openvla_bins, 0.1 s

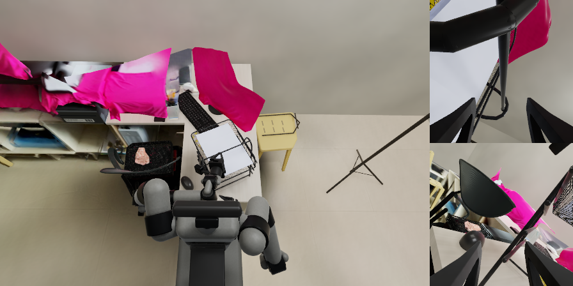R 20 305 1202, -83 -56 3, 55 -82 -18, 42. L 28 74 1126, 22 -63 75, -15 -78 -61, 49. Camera 1314, 1 -50 -87

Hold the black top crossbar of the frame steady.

140 123 127 139 137 125 120 128 128 128 128 128 128 142
